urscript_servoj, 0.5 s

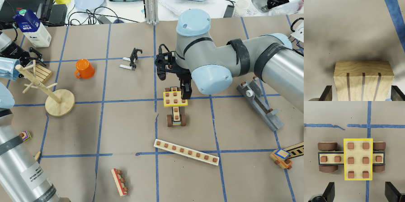R joints 104 -74 99 -114 -91 -77, 521 -108 157, -2 0 -100, 100 1 -2, 76. L joints -60 -149 -46 -102 76 -25, 713 563 18, -27 -43 -87, 85 -52 0, 86. Camera 177 -20 802, 42 4 -91, -2 -100 -5
servoj([1.8104, -1.3000, 1.7214, -1.9926, -1.5809, -1.3462]) # right
rq_move(34) # right
servoj([-1.0421, -2.6038, -0.8019, -1.7726, 1.3246, -0.4312]) # left
rq_move(5) # left

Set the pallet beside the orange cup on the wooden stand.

rq_move(35) # right
servoj([-1.0445, -2.5998, -0.8170, -1.7599, 1.3227, -0.4335]) # left
